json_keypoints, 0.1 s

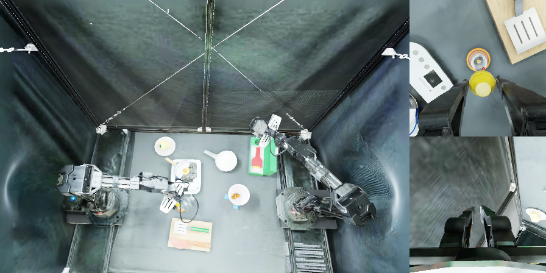R 350 -247 263, 70 46 -55, -71 42 -56, 7. L 4 119 89, -13 -21 -97, -88 48 2, 32. Camera -206 16 1263, 43 -2 -90, 2 -100 3
{"right": {"points": [265.2, -301.5, 328.6, 359.2, -252.5, 270.8, 340.0, -241.0, 255.6]}, "left": {"points": [20.2, 143.6, 205.6, -18.6, 131.1, 89.8, 27.4, 106.2, 88.9]}}

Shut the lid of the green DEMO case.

{"right": {"points": [274.9, -344.5, 343.0, 355.9, -307.5, 261.4, 334.1, -298.4, 248.4]}, "left": {"points": [12.9, 134.2, 198.2, -10.8, 111.7, 82.3, 7.2, 103.1, 82.0]}}
